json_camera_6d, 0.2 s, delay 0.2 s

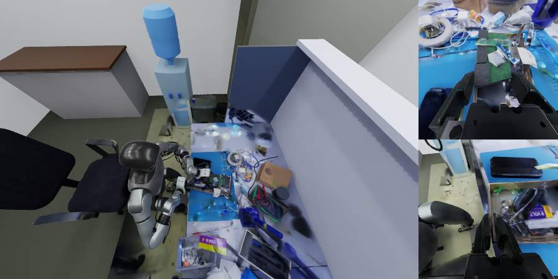R -165 292 844, 16 -30 94, 98 17 -11, 7. L 12 267 826, 79 44 43, -17 83 -53, 61. Camera 892, 0 -53 -85
{"right": {"position": [-0.165, 0.292, 0.844], "rotation": [0.129, -0.939, -0.320, 0.978, 0.174, -0.115], "gripper": 0.007}, "left": {"position": [0.012, 0.267, 0.826], "rotation": [0.586, -0.343, -0.734, -0.174, 0.832, -0.527], "gripper": 0.061}}

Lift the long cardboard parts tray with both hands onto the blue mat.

{"right": {"position": [-0.165, 0.292, 0.844], "rotation": [0.129, -0.939, -0.319, 0.978, 0.174, -0.114], "gripper": 0.000}, "left": {"position": [0.011, 0.269, 0.825], "rotation": [0.586, -0.330, -0.740, -0.195, 0.829, -0.524], "gripper": 0.020}}
